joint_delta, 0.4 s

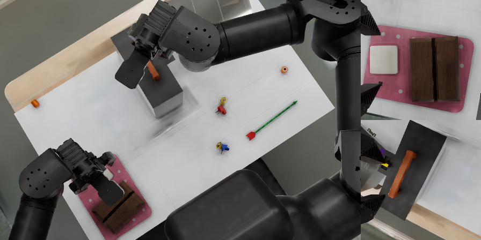R joints -72 -40 85 -111 23 47 85, 492 -115 239, 19 -5 -98, 89 44 15, 56. L joints -31 44 -55 -98 -48 -34 -82, 320 183 44, 1 0 -100, -18 98 0, 83. Camera 145 22 1338, 14 -9 -99, -54 -84 0

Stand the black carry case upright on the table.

R457508515568468275507499 L500500500500500500500499
